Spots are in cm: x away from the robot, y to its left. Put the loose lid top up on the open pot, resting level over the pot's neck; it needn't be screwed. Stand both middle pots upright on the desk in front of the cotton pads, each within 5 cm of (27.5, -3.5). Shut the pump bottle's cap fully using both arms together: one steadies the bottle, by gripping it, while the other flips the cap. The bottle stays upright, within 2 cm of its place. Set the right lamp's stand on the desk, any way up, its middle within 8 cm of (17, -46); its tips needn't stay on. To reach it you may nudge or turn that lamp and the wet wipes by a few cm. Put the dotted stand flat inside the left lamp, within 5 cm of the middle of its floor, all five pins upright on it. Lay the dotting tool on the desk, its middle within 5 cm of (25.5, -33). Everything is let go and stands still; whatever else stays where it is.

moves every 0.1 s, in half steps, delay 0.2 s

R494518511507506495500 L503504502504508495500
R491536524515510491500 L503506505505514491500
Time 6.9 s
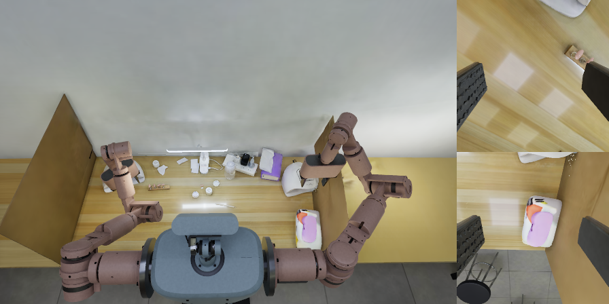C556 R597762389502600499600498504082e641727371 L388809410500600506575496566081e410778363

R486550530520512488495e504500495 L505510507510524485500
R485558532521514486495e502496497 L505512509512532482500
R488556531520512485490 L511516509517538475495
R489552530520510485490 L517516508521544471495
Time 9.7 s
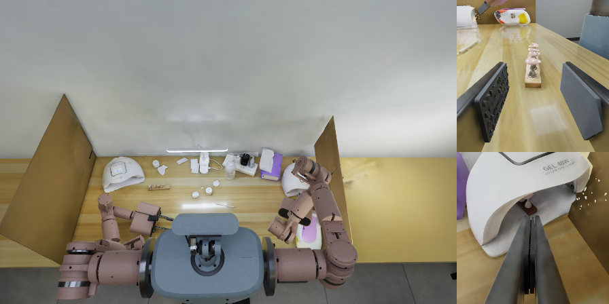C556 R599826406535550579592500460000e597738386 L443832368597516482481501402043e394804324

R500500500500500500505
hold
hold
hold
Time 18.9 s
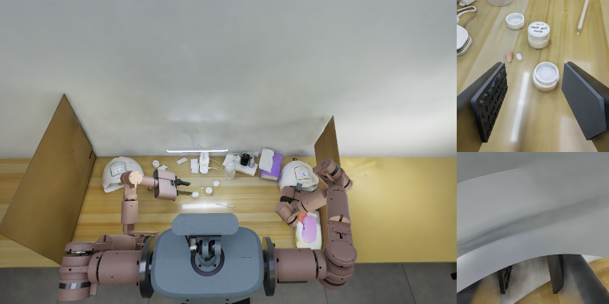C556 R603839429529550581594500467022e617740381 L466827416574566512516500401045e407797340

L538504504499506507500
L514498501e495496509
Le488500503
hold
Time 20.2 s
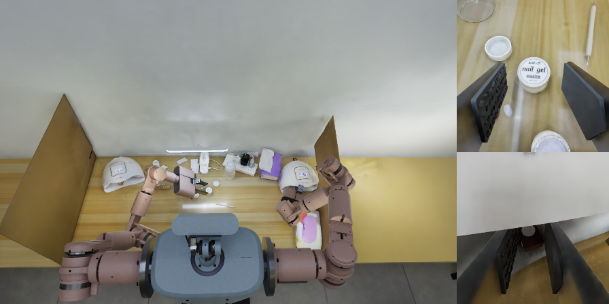C556 R605837422531558576592500462021e619736381 L481834417571570507511500401045e406794346

R493484454487518507500 L519520502500500500495e484496510
R486484450487520507500 L520518501500502500495e477496513
R468490450493522505500 L507512501500502503490
R456492452500522500500 L502504501500500500490
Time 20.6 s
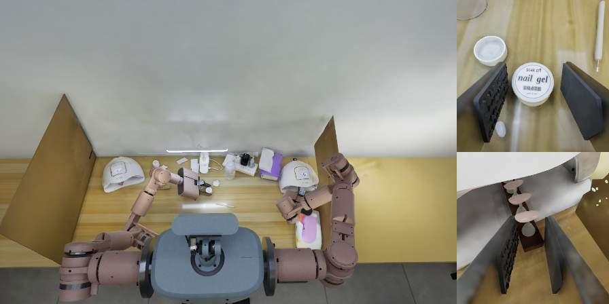C556 R604835412537567564587499450021e619734381 L485838418571570507510500401042e404794347

R441502446507516495500 L500500500500500500490
R438506440512510492500 L500500500500500500490e471496510
R429512431516494490500 L500500500500500500490e467494512
R427514427518484486500e409626461 L494504501502500501495
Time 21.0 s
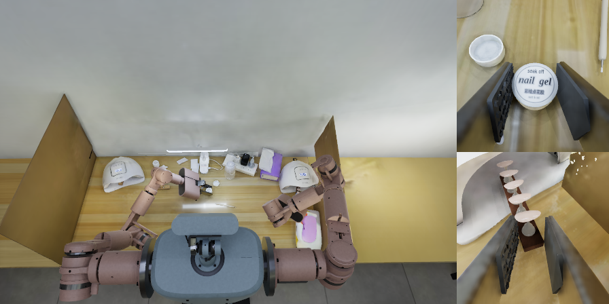C556 R595833401548562562579500439021e606745381 L485838418571570507510499401033e402793348

R418518443514470488500e426610454 L500500500500500500495
R414522457511462493500 L501500498500500500495
R422520489504466498500 L501500498500500500505e474494510
R431520507500472500500 Le473494512
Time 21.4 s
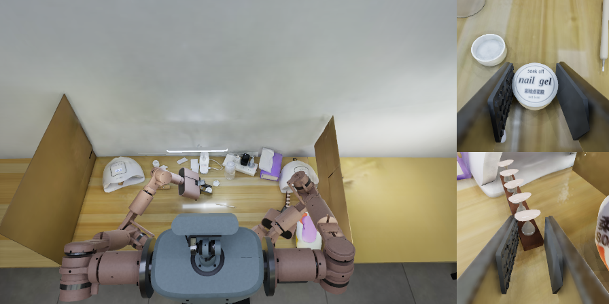C556 R580836391539550577589500455021e591763377 L485838418571571507510500400033e399793349

R461520510502486501500e500516490
R486524504e515524484
R501518498
R501506498
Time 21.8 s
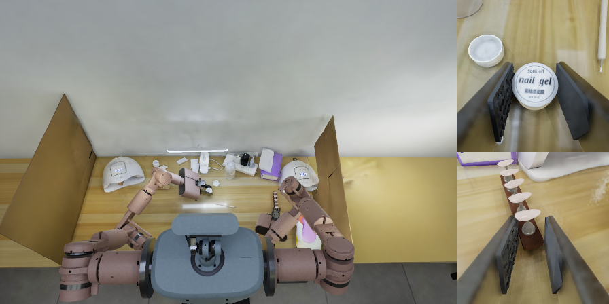C556 R571840392530550582594500466021e586767374 L485838418571570507510500400033e396792350

hold
hold
hold
hold
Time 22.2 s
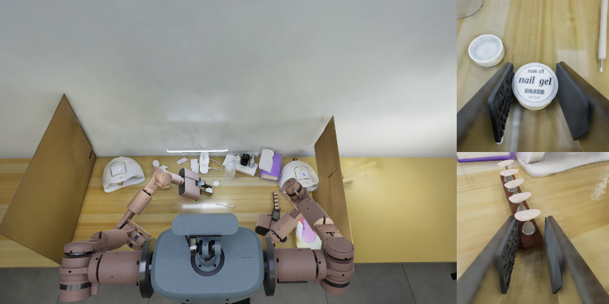C556 R571841392530550582594500466021e587768373 L485838418571570507510500400033e396792350

hold
R498500499500500500518 L499486504500496500500
R498500499500500500518 L497472508500492500500
R498500499500500500508 L489480517500478500500
L483494525500466500500
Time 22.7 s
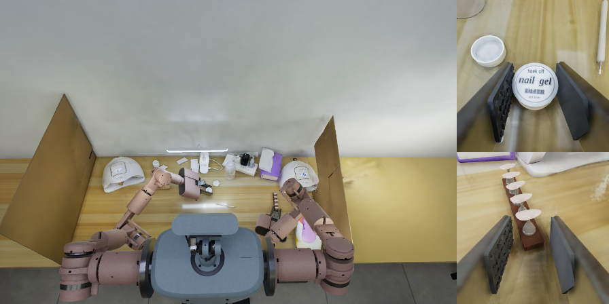C556 R571841392530549582594500466038e587769373 L485835419571570509513500401033e396793349

R494484482 L476502530502456501500
R487468464 L474502533503450500500e508532445
R472470465491494493500e478502498 L475502531501450498500e513528449
R460478473481488485500e473488505 L474504530502452501500
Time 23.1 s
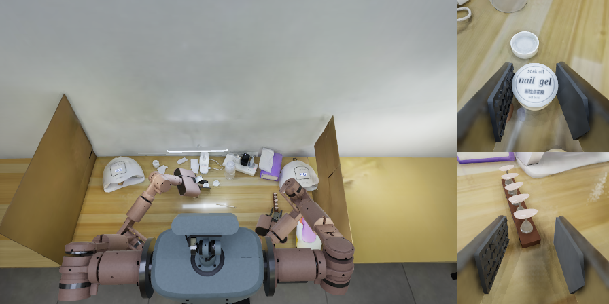C556 R571838389530549582594500465038e585768373 L480834426564570531544499410033e399798341

R449484487472482480495 L474502533502452501500
R437488499466476476495 L480500532500450500500
R420490521460466476490 L480500532500450500500e538506474
R409492538456460478491 L479500529500452500500e527502485
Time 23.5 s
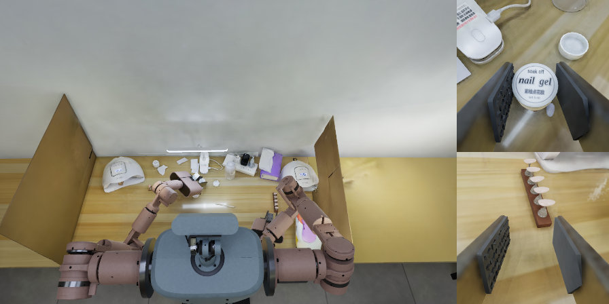C556 R561835385529561574596479480035e580762376 L474835433548571552574500432033e406802332

R408490552458456485495 L479502527502464504500
R408490558459454488500 L485502522502470501500
R416490558463452491500 L494514511500484500500e492500504
R418490555465454496500 L499526502e460504515
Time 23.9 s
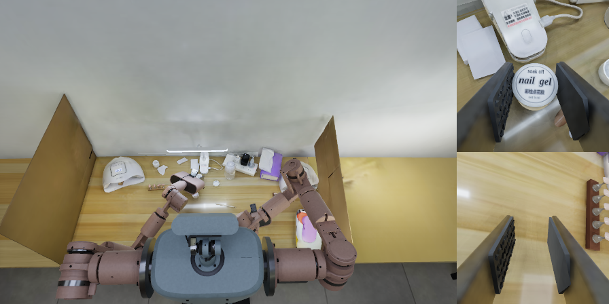C556 R542835392516580557591465524027e580743384 L470834439531570564590499457033e411802329

R427488544467454497500 L494520501
R430488537469456501500e532464505 L497506500
R435486528472456500500e524482501 Le467498520
R438488517472456500500 Le457496525
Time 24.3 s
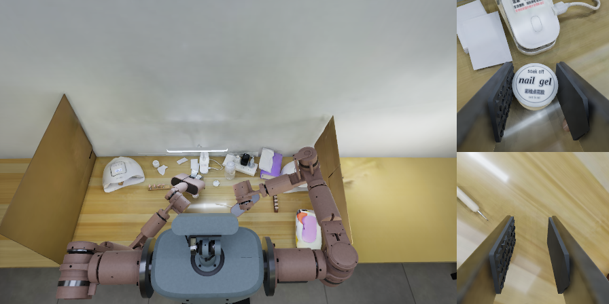C556 R526833401501593538572473564027e586730387 L469838439529571564591500459033e409802330

R441484504473454502500 L496500502
R443482495475454503500
R449482487478456503500
R454482481480460502500 Le463494524
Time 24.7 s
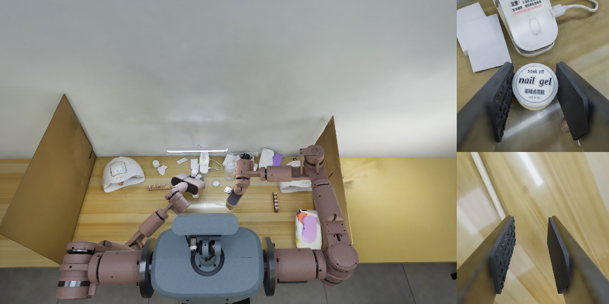C556 R514830403491598517543489589027e587728388 L470837439530571564591499459033e405802333

R464486481486470502500 Le459492526
R474490485489478501500 L496502502
R487496490493488499500
R495498496
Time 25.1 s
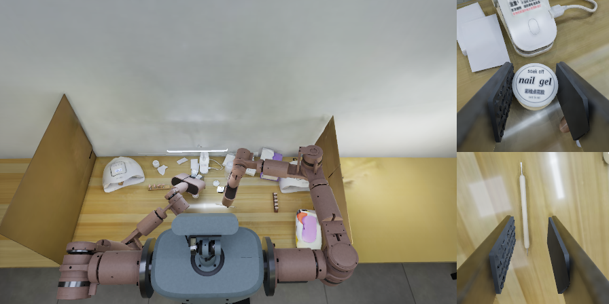C556 R506827401486599505522499598027e584729387 L470838439530571564591500459033e402801335

hold
hold
hold
hold
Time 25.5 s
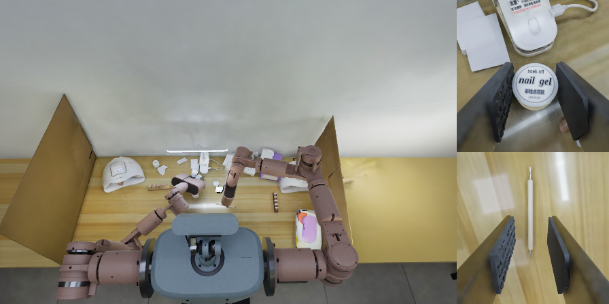C556 R505827400486599502519501598027e583730387 L470838439530571564591499459033e401801336

hold
hold
R498520499 L500498500500498500514
R497542498502498501500 L500498500500498500514
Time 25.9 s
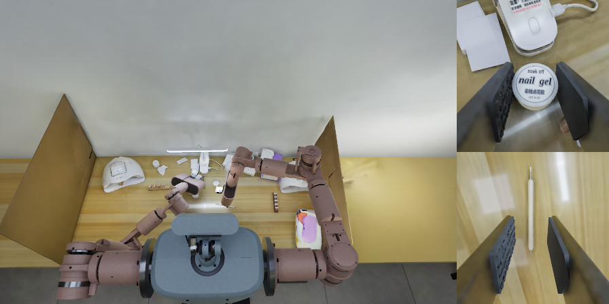C556 R505827400487599502519501598027e583730387 L470838439530571564591499459033e401801336

R495552496 L500500497500500500506
R498552496 L498498499e481496511
R497546498 L493482487e477498507
R496538499 L486462476
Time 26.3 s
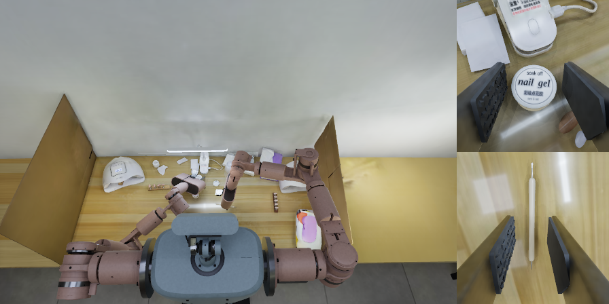C556 R505836399486599502518500598027e582735386 L470838439530571564591499459046e400801336

R496528499501500498495 L491460470500508500500
R497520498501500498495 L488466470500516500500
R497510498500500500490e500518497 L489478476497530500500
R500504500500500500490e502514497 L491490483496540499500
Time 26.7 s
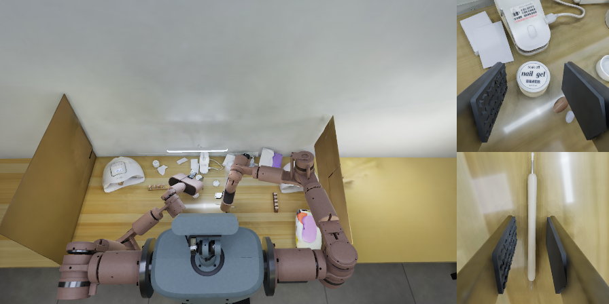C556 R504842399487599503518500598023e580739385 L468831434533571563589500454046e393799338

R498502499500500500491 L486492476496552499500
R500500500500500500492 L480492467498560499500
R500500500500500500494 L470492454500560497500
R503502500500500500495 L465496441498558499500
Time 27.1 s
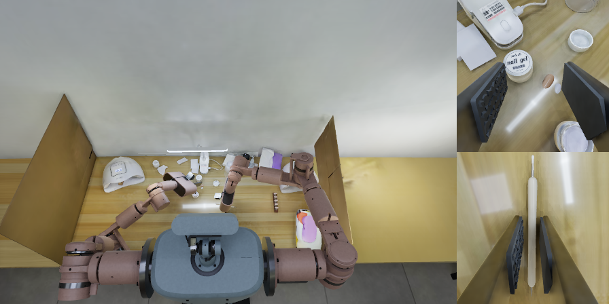C556 R503842399487599503518499598009e580741385 L467829427554571544564499423046e374793345

R500500500500500500495 L463500440500550500500
R500500500500500500495 L466502443501542498500
R500500500500500500495 L473506450500532500500
R500500500500500500495 L478508460497524500500
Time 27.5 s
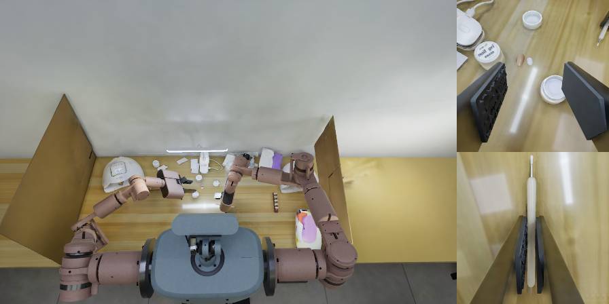C556 R503842400487599503518499598006e580741385 L461827415569570522529501404046e356781350

R500500500500500500505 L488504480497512500500e491494498
L493502492e501504496
L498502496
L498504496
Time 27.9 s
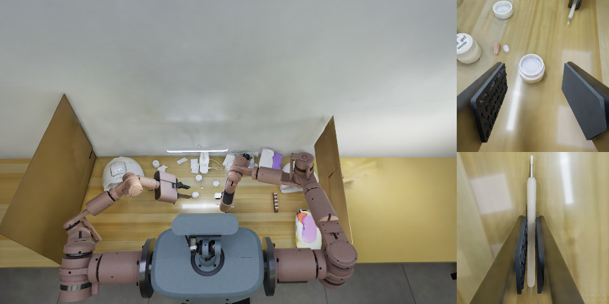C556 R503842400486599503518499598006e580741385 L458828411570570514519501402046e351778350

L500502497
L501502496
R502482501 L512516501
R505462504 L522530505
R526468528 L525530504
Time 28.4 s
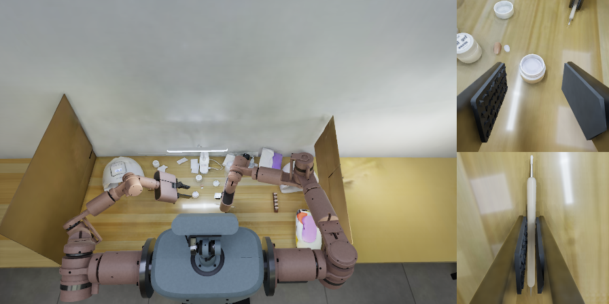C556 R504842399487599503518500598006e581740385 L458829411570570514519501402046e352778350

R547484553 L525526504
R570496573 L523522503
R579498580 L522520502
R584498584 L519520502499500502495
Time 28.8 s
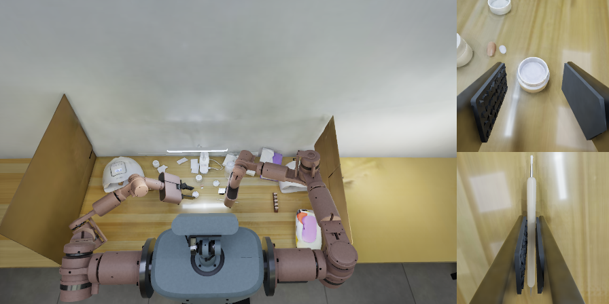C556 R510838406487599503517500599006e586737386 L463834412570570514519500402046e357781351

R583500586 L520520503499500502495e530518498
R576500578 L514510501500500500490e522516495
R569498570 L506502499500500500490
R547510547 L500500500500500500490
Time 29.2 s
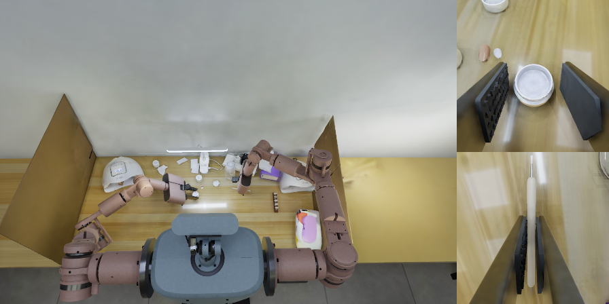C556 R528837424487599503517499599006e595737386 L467838413570570514519500402038e361783351

R527522527e502524494 L500500500500500500490
R510526510e498526493 L500500500500500500490
R502526501 L500500500500500500495
R500516500 L500500500500500500495
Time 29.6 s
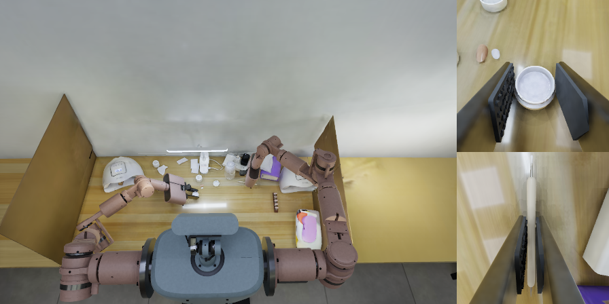C556 R535841431486599503518500598006e597739385 L467838413570570514519500402032e362784351

R500504500 L500500500500500500495
L500500500500500500505
hold
R499500502500500500521 L496488505
